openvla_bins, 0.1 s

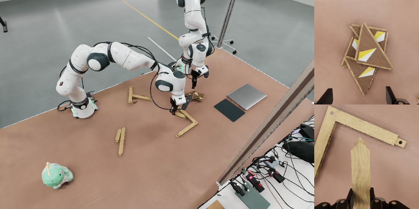R 125 57 1251, 1 66 76, -48 67 -57, 27. L 303 -164 1450, 0 67 75, -14 74 -66, 80. Camera 1104, 1 -67 -75

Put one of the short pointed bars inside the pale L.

135 130 134 128 118 117 0 128 128 128 128 128 128 228
